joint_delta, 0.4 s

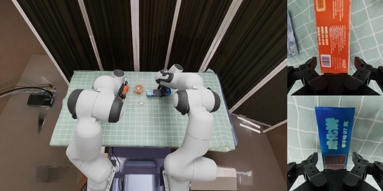R joints -3 40 10 -103 17 139 23, 629 -134 34, -7 31 -95, -98 -22 0, 78. L joints -33 20 27 -132 2 152 -34, 532 221 81, 5 17 -98, -36 -92 -18, 85. Camera -113 -8 1181, 52 1 -85, 6 -100 2

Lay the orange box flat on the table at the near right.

R500499500499500500500501 L496517505517501505480501
